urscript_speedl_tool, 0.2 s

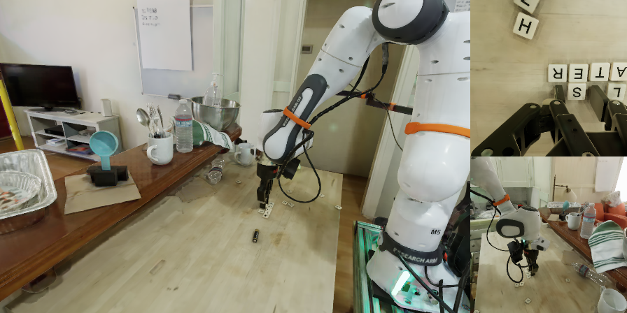R 129 512 787, 0 100 0, -39 0 -92, 34. Camera 525, 2 39 92, 100 -4 0

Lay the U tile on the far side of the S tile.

speedl(in_tool([0.000, 0.000, -0.024, 0.00, 0.00, 0.00]), a=5)
rq_move(145)
